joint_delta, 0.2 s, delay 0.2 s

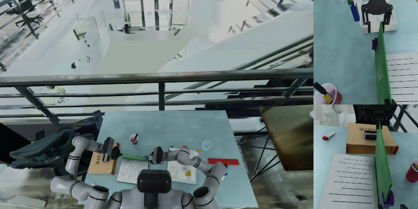R joints 38 98 -115 -116 -121 -72 159, 292 31 159, 20 63 -75, 98 -10 17, 36. L joints -20 -71 80 92 86 100 -103, 302 246 195, 10 -51 -86, -98 10 -17, 3. Camera -72 -48 1233, 62 4 -78, 2 -100 -3

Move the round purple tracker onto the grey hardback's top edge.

R497544474550464530473501 L500500500500500500500497
